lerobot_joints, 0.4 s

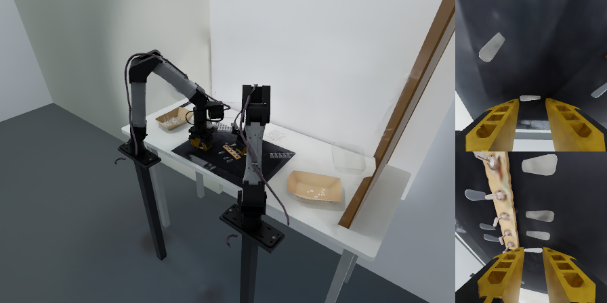R joints 37 133 104 -72 -10 -39, 302 -45 16, -25 4 -97, 93 -25 -25, 25. L joints -39 100 55 -47 3 -49, 210 131 12, -4 -1 -100, 17 -98 1, 38. Camera -539 -682 777, 61 54 -58, 66 -75 -1
{"right_j1.pos": 36.9, "right_j2.pos": 132.8, "right_j3.pos": 104.0, "right_j4.pos": -71.7, "right_j5.pos": -10.0, "right_j6.pos": -38.9, "right_grip.pos": 27, "left_j1.pos": -39.0, "left_j2.pos": 99.9, "left_j3.pos": 55.1, "left_j4.pos": -46.8, "left_j5.pos": 2.7, "left_j6.pos": -48.9, "left_grip.pos": 41}

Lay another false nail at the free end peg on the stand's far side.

{"right_j1.pos": 36.8, "right_j2.pos": 132.6, "right_j3.pos": 104.3, "right_j4.pos": -71.3, "right_j5.pos": -9.4, "right_j6.pos": -39.1, "right_grip.pos": 24, "left_j1.pos": -38.9, "left_j2.pos": 100.3, "left_j3.pos": 55.0, "left_j4.pos": -46.8, "left_j5.pos": 0.6, "left_j6.pos": -49.3, "left_grip.pos": 41}
